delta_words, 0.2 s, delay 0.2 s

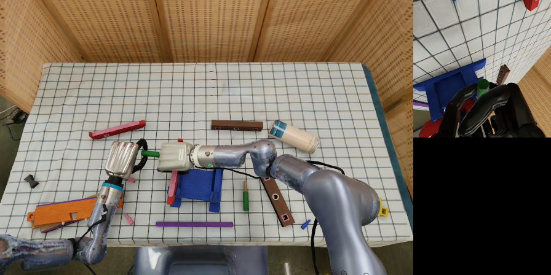R -101 735 183, -6 91 -42, -99 0 14, 16, tips -20 101 104, -40 118 133, -40 85 90, -52 87 72, -66 87 59. L -202 743 245, 66 69 30, 6 -45 89, 17, tips 14 98 105, 39 116 135, 33 85 81, 45 87 64, 61 89 53. Camera 850, -1 93 38, 100 1 0

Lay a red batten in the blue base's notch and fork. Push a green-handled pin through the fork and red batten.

R right 0 tipaway 0 close 16t500500501i500500500 L right 10 near 1 close 17t500500500i500499500
